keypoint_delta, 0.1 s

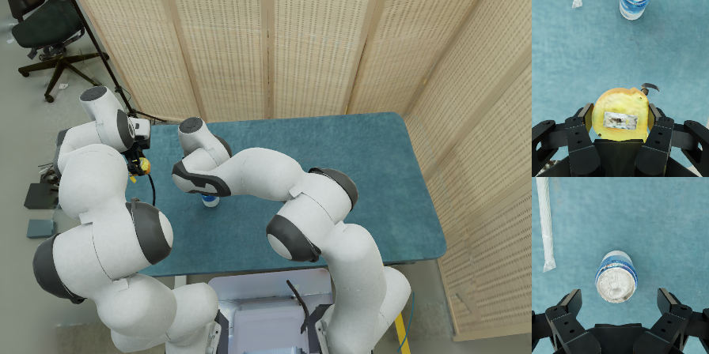R -227 1048 580, -3 100 -2, 14 -2 -99, 85. L -432 938 592, 4 100 -3, 15 -4 -99, 57. Camera 1204, -1 87 50, 100 1 0

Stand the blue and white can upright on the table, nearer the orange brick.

R494512503508499504506502503 L492497481483503544499498466
